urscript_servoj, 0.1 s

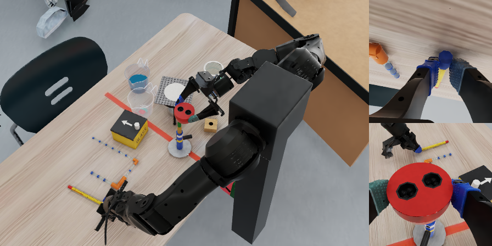R joints 30 57 -62 108 41 25 3, 252 -14 220, 28 89 -35, 96 -30 1, 62. L joints -36 -54 81 55 82 -3 -5, 314 309 16, 58 2 -81, -19 97 -12, 13. Camera -186 544 1206, 35 -44 -83, -78 -63 1
servoj([0.5180, 0.9903, -1.0842, 1.8767, 0.7106, 0.4431, 0.0493]) # right
rq_move(84) # right
servoj([-0.6331, -0.9461, 1.4072, 0.9547, 1.4268, -0.0492, -0.0838]) # left
rq_move(220) # left

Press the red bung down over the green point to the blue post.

servoj([0.5129, 0.9811, -1.0899, 1.8733, 0.7070, 0.4390, 0.0495]) # right
rq_move(196) # right
servoj([-0.6317, -0.9537, 1.4091, 0.9591, 1.4268, -0.0512, -0.0868]) # left
rq_move(255) # left
